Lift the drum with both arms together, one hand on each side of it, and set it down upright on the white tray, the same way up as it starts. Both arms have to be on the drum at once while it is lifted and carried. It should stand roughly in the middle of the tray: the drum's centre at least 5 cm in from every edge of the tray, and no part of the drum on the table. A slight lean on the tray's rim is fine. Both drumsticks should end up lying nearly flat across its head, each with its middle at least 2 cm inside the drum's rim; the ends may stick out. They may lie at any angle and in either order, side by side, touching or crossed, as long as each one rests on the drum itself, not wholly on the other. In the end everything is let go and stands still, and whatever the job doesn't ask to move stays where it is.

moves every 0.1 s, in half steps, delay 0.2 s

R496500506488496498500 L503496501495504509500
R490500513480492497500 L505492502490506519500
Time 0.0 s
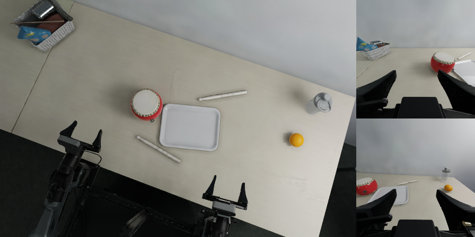C579 R547797251525512596597501475101 L411805302532525592595499467100

R484496519468486496500 L510486504485510528500
R478494526463482493500 L513482506484514535500
R477492533459478490500 L518482508480520536500
R476492538461476490500 L522484511479522534500
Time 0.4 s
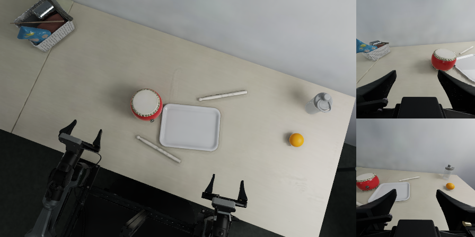C579 R545797253520524595598499480101 L411804303531533589593507465100

R474492543461474490500 L525486514479524534500
R473492545463472489500 L524486516479524534500
R469492551464470491500 L525488520479528534500
R464492555465468493500 L528490521480530532500
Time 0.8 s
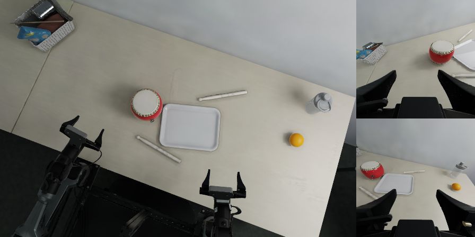C579 R541795258510544589599491493101 L414801304532549581586520453100

R462492561467468492500 L531492524479532528500
R460494566469468493500 L535494527477532524500
R455498570471466492500 L534498530479534523500
R451502571471464492500 L534500531481534523500
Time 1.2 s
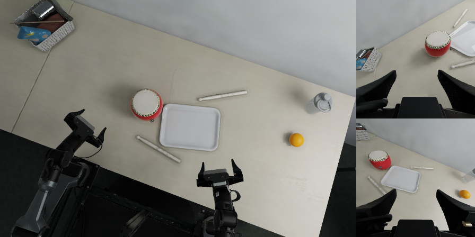C579 R535794267497561579598487513101 L418800308534564569572530437100

R466502548481474495500 L526500522486524514500
R464506549483474496500 L526502522486524512500
R458508556481472497500 L529506525483526511500
R462504550486476497500 L526506522487524510500
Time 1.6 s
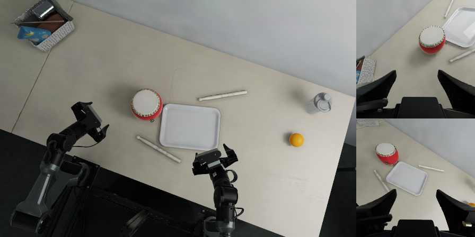C579 R529794278487572568594487531101 L422800313535574557556532424100

R460510551487474499500 L527508524488526507500
R454512557485472500500 L529510525486528508500
R457512554487474499500 L527508524488524507500
R453516554487472499500 L529510525487526505500
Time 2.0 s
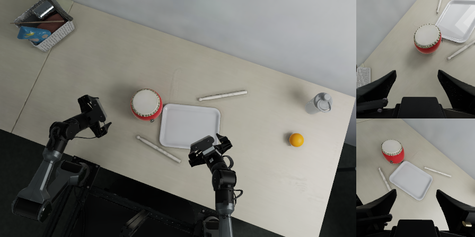C579 R523796287480578559589489545101 L426801317537581546542529414100

R448520558488470498500 L530514527485528506500
R450520553489472500500 L529512525486528503500
R448522553489472500500 L529516525486528503500
R444526555489470500500 L529518525486530502500
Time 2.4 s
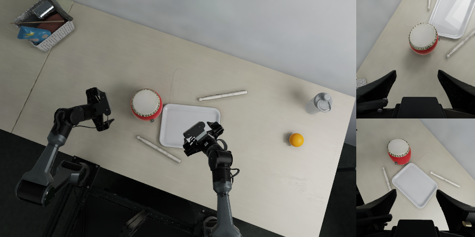C579 R516798296472582549580492559101 L430804322539586534527525407100

R446526552490470502500 L529520523487528501500
R442530549492470501500 L529522523487528499500
R438534549493468503500 L529524525487530499500
R439534546493468503500 L529524525488528498500
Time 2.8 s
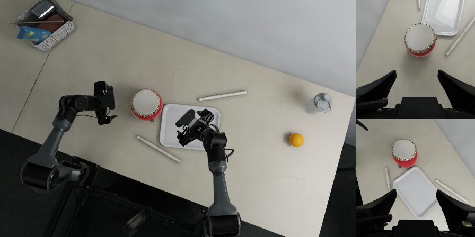C579 R508803306465585540570495571101 L434807326541589522511519402100

R438536544493468503500 L531526522488530496500
R437538541494468502500 L531528522487530494500
R438538538495470504500 L528526521489528494500
R454528525497478503500 L520518513491520495500
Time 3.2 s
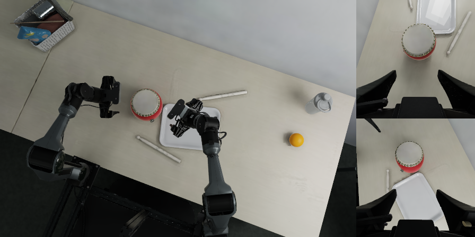C579 R499809314459586530558499582101 L438811331543590510495514401100

R462524518497482503500 L516516508491516495500
R465520514499482503500 L516514507491514495500
R467520513499484503500 L516514507493514492500
R470518510499486503500 L515512505493512494500
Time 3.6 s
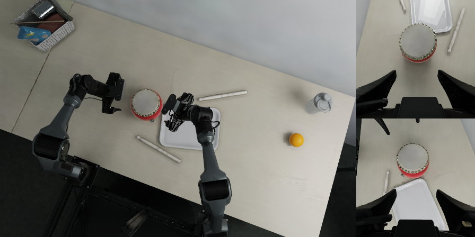C579 R493814319455586524548501588101 L441815334545589502484510402100

R473514507497488503500 L512510504493510494500
R476512505497488503500 L512508504493508494500
R478510505499490503500 L512506502494508496500
R480510504499490503500 L512506502494508496500
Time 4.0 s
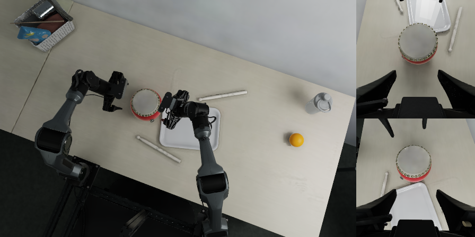C579 R489817322452585521542501591101 L442818336546589497478509403100

R480510504499490503500 L511506500494508496500
R480508504499492503500 L511506500494506496500
R485506500499494503500 L510502498496504495500
R488502498 L507500497496502495500
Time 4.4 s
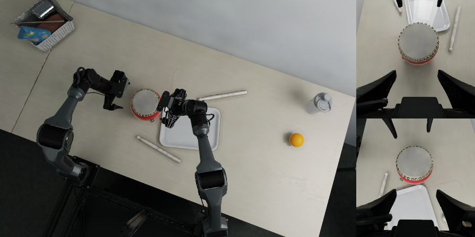C579 R487819323451585519538501592101 L443819337547588495474508404100

R490500497 L507498495496502495500
R490500497 L507498495494502496500
R492500497 L505498496
R492500497 L505498496
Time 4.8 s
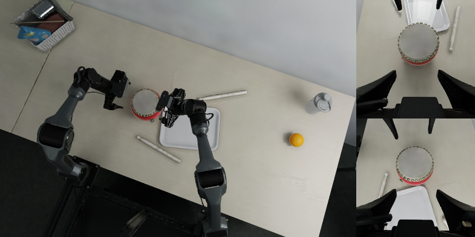C579 R486819324451585518537501593101 L443819337547588494473508404100

R494500496
R495500498
hold
hold
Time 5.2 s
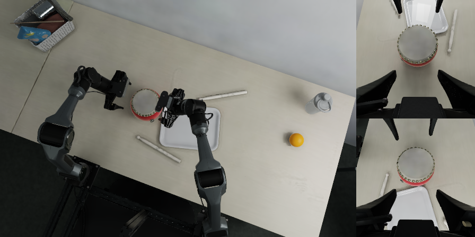C579 R485819323450585518536502593101 L444819336549587492473506404100

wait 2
R496530501 L502530499499500503500
R493560503 L506560500495500504500
R492556501 L504556500
R491566504 L507566497495498504500
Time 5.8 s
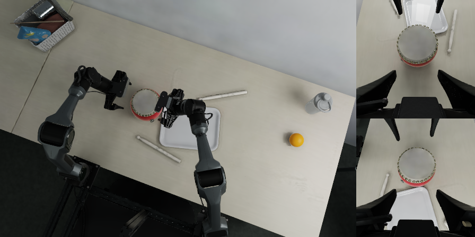C579 R484821323449585517535503593101 L444821337548587491473505404100

R488570507 L514574492493500505500
R490564508 L514568492493500505500
R480560510 L523560488495500504500
R471552514 L533554487
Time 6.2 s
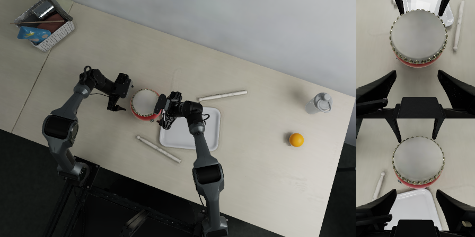C579 R482831323449585516535503594101 L445831337547588488473501404100

R469532515 L535536486
R469510515 L533520485
R477494513 L523506487
R481490507 L517504489
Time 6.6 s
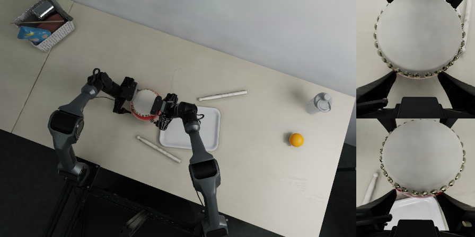C579 R478840324450585515534504594101 L449839335546588486473499404100

R483484505 L515498494
R483478507 L515494494
R483470505 L514486497
R481460506 L514476497
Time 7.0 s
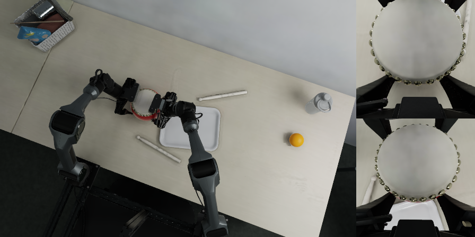C579 R477839325450585516537504593101 L451839335545588486473499404100

R482448503 L516464496
R482440503 L515452494
R483436500 L517442493
R483430500505500502500 L517438493
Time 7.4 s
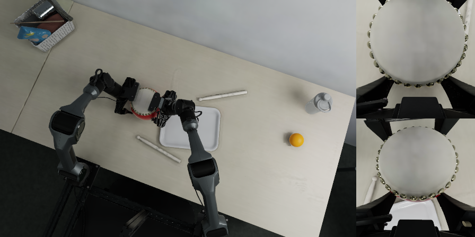C579 R477837326451586515536504593101 L450838335544589486474498403100

R483444500505498502500 L517452493
R483458500505498502500 L517466493
R482470499506498504500 L517478493
R482472499506500504500 L517480495
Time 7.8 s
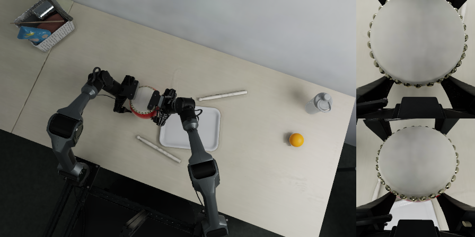C579 R477831326451586515536505593101 L450832335544589486474498403100

R483472500506500504500 L517480495
R483472500506500504500 L517480495
R483476500505498502500 L516484496
R483482500 L515490494
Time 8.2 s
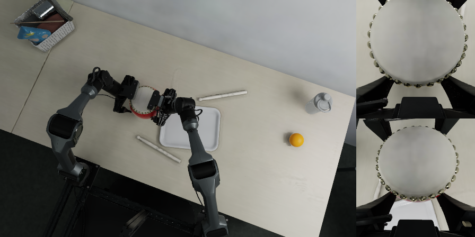C579 R477830326451586515536504593101 L450831335544589486474498403100

R483488500 L513494495
R483490500 L511496496
R483490500 L511498496
R483492500 L511498496
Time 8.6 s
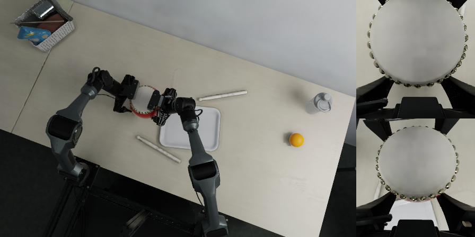C579 R477829326452586516536503593101 L451830335544589487474499403100

R482492499 L510498494
R482492499 L510498494
R483492500 L510498494
R482492499 L510498494
R482492499 L510498494
R483492500 L510498494
R482492499 L510498494
R497484493 L525488488497504499500
R511476485501500504500 L542478481
R533472474501502504500 L563472470
R546474469 L577472462499504498500
R544478471 L576474465
R546486471504500505500 L579480466499504498500
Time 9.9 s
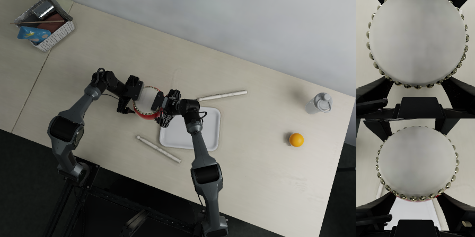C579 R483826323453587516538504592101 L456827333543589486472499404100

R550492469504502505500 L585486464
R547496472504500505500 L581488465
R551500471504500505500 L583492466500504496500
R557504470 L590496466
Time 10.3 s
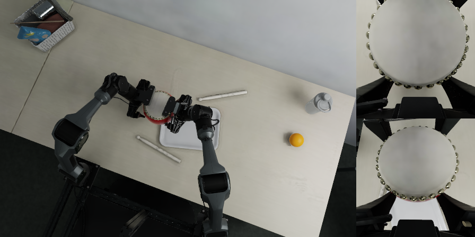C579 R494823317452586517540504592101 L468824327542590485470498405100

R552504473505500502500 L586496467
R555504471 L588496467500502496500
R556504469503500503500 L592494465500504496500
R553504470 L588494467
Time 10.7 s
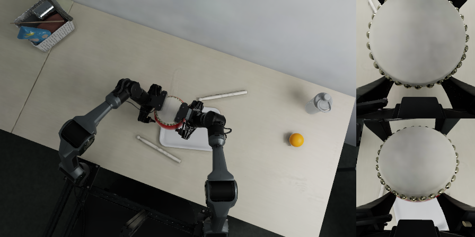C579 R505823311452586519542504591101 L479824322541590484468498405100

R554510469503498503500 L589500464
R556516467 L590506461498502494500
R552518468501498504500 L585508464498502494500
R536536477 L569526472
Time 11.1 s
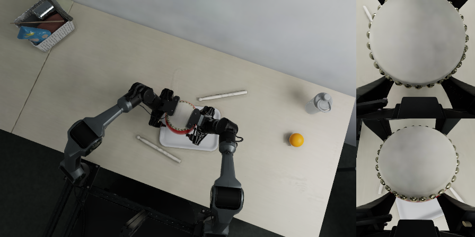C579 R517824306453586520544503590101 L491824317540590484465498406100

R522552485 L555544480
R506554493 L539548489501500493500
R497552499 L530544494501498493500
R493544499 L523536493501498493500
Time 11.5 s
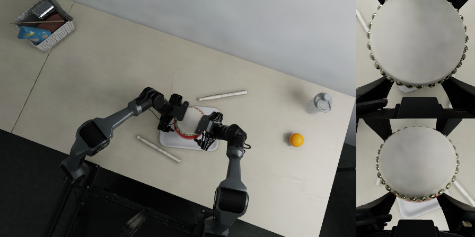C579 R524829302453586522544502590101 L498829313539590482464497407100

R490540496 L520532492500498494500
R493536492 L515530490500500494500
R494534490 L511530489500500494500
R498526490 L508524493500498494500
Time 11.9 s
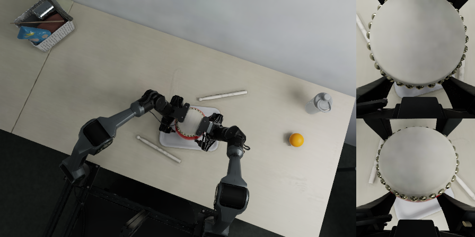C579 R525835302453585523544500590101 L499835313539590483464498407100

R503520492 L504516499
R508514488496500506500 L496512501
R516512485495502504500 L487510505
R528502478493502505500 L472500511
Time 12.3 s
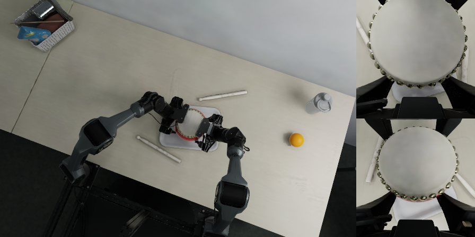C579 R525837302453585523543499590101 L499837313542589483465498406101

R541492473493502505500 L458490519
R548464470493502505500 L450462525
R556444467493502503500 L443440530
R544462469491502499500 L451462528
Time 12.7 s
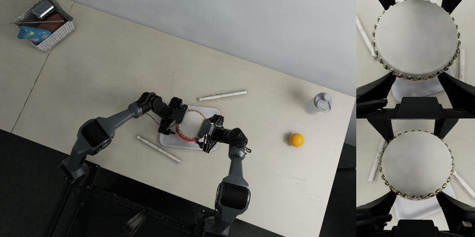C579 R526834301451584524543499590101 L498835312544588482464499407101

R536492472488502498500 L460490529503498507500
R529516475487502499500 L469512530503496507500
R527522476488502498500 L473518530503496507500
R528522478488502498500 L474518532503494507500
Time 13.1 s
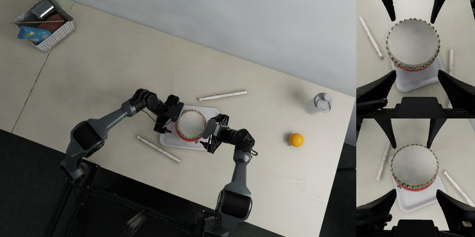C579 R529826300450583526543498590101 L495826311545587480462499407101

R526524479488502498500 L474518532503494507500
R520520481489500500500 L478516526502496506500
R511518485492500501500 L486514514
R504512490 L494510507
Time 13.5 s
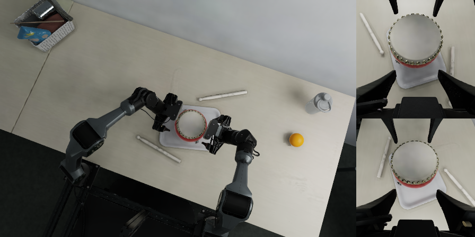C579 R532826299451584525543499590101 L493827314544588482464499407101

R500508496 L498506501
R499504498 L500504500
hold
hold
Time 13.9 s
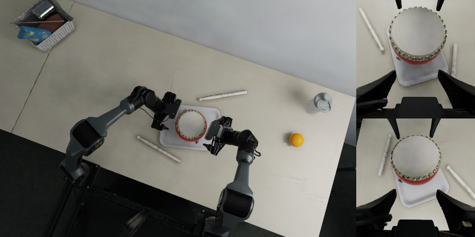C579 R533828298451584522544502590101 L492828315543589482464498407101

hold
hold
R502478484505506496500 L483504474500504500489
R504458468510514494500 L467510451501508502489
R509438458515520490500 L458512433503510501480
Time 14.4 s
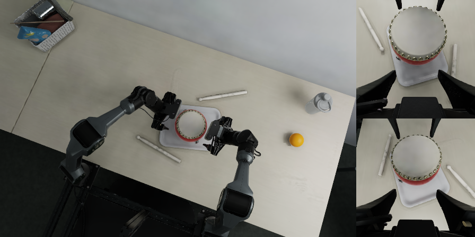C579 R533828297450584522544502590101 L492828315542589482464498407098

R514430460519524488500 L460510428504512500485
R514438466517522489500 L469506433504512499493
R516440465517522489500 L469510435502512499485
R515442464517522489500 L468512437502510499485
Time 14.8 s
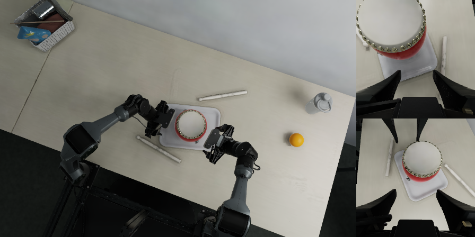C579 R533819289456584531551496586101 L483832305538590480459497409076

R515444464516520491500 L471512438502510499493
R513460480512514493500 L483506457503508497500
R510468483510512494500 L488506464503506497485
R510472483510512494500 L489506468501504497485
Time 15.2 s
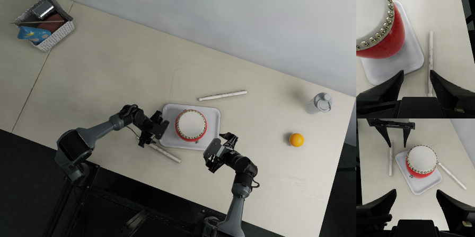C579 R534811282463584540559487580101 L477834296536591478454497411062

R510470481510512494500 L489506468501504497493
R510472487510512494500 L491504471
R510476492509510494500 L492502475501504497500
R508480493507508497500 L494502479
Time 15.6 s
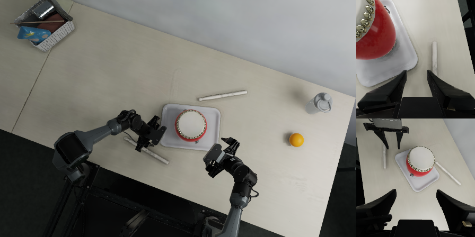C579 R535807278467583545562483576101 L474836292536591478452498412048

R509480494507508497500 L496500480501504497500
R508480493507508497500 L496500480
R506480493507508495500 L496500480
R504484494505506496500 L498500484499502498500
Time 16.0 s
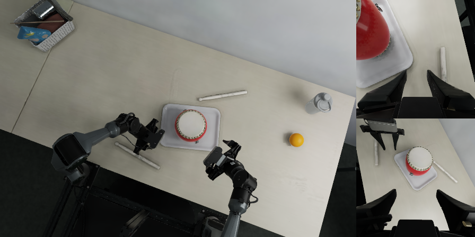C579 R536805276470582548565481574101 L473837289535591478450498413048

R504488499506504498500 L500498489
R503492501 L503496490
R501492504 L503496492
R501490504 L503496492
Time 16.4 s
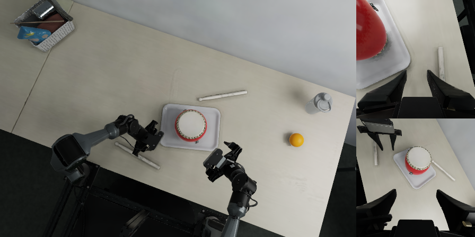C579 R536804275472582549566479572101 L472838288535591478450498414048

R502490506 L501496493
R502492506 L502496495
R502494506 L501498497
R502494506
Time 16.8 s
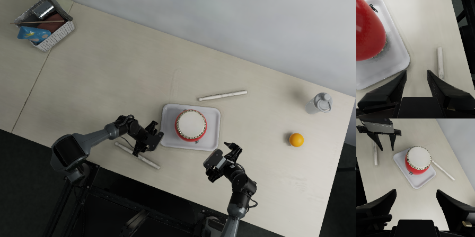C579 R536803274472582550566479572101 L472838287535591478450498414048

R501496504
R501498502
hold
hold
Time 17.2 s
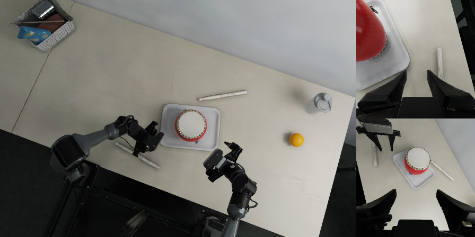C579 R536803275472582551567478571101 L472838287536591478449499414048

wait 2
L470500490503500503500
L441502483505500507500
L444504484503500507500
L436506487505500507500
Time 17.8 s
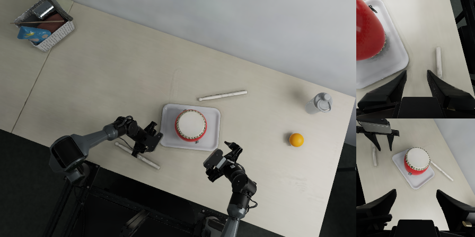C579 R537803275473581551567478571101 L470837285536591478450499414048

L428506488506498509500
L436504491505498507500
L436510491505498507500
L439512492504498505500
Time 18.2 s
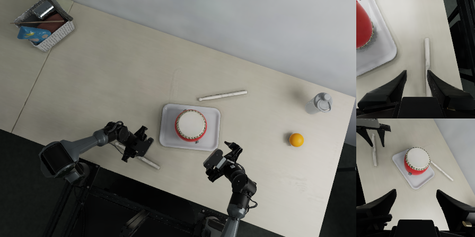C579 R537803275473581551567478571101 L460838281532592480450499414048

L441514492504500505500
L460510497
L477518501
L486524503
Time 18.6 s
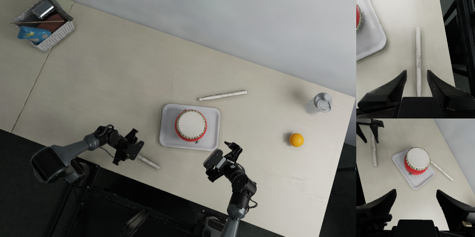C579 R537803275473581551567478571101 L450839279530593481451499413048

L488528503
L490528502
L492522501
L494520502
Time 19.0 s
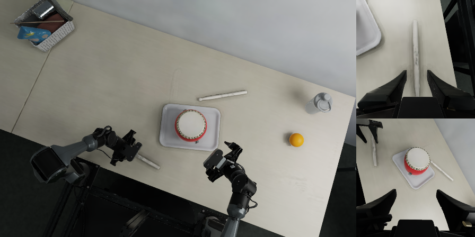C579 R537803275473581551567478571101 L448842279530594483449501414048

L496520501
L496522501
L496524501
L496520501
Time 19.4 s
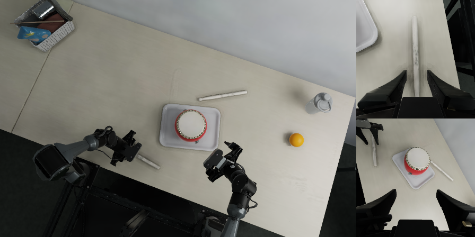C579 R537803275473581551567478571101 L448845279530594483449501414048

L496514500
L496508500
L494508500
L494506500
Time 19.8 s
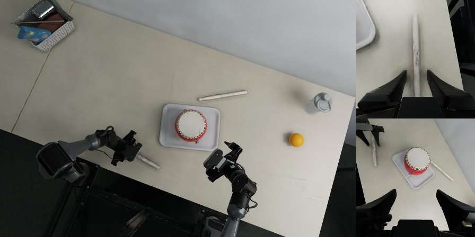C579 R537803275473581551567478571101 L448846279531594483450501414048

L496506500
L496506500
L497504499
hold
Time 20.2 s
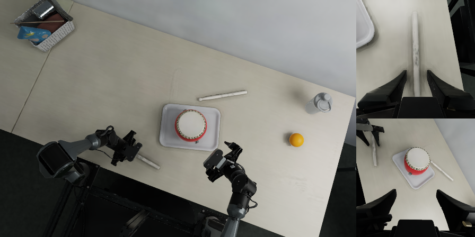C579 R537803275473581551567478571101 L448847279530594483450500414047

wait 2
L497502499499498503462
L497502499499500503462
L497502499498500501477
L498502501501502502495
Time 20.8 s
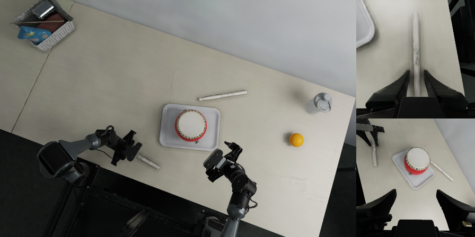C579 R537803275473581551567478571101 L448847279530594483450500413023

hold
hold
L501474502502502499505
L501446502
L510414504
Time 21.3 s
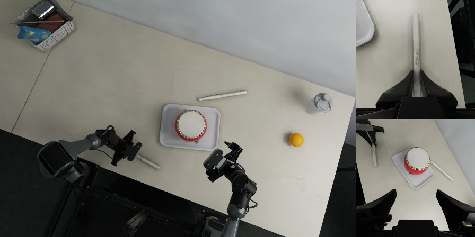C579 R537803275473581551567478571101 L447847279530594482451499413013

L526392511
L536384515
L541386516
L547388515
